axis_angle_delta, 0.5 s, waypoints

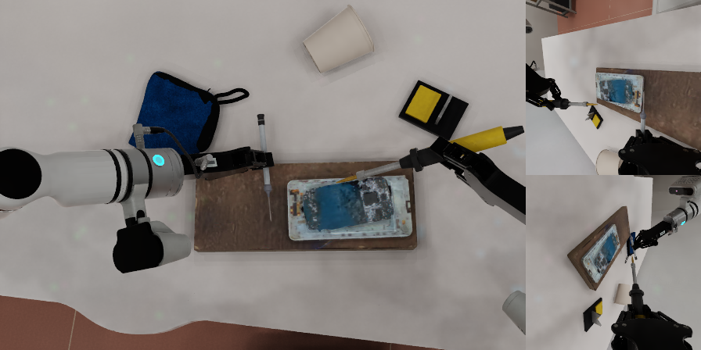R 346 -148 138, 65 63 -44, 21 40 89, 21. L 359 71 67, 24 -68 -69, -3 71 -71, 7. Camera 151 -18 841, 24 11 -97, 2 -99 -11

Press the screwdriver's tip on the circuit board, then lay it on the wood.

right position: 3.1 -4.8 -3.6; rotation: 0.42 0.74 -0.53 30.5; gripper: 0.0
left position: -0.3 1.4 0.3; rotation: 0.58 0.61 0.53 20.7; gripper: 0.0
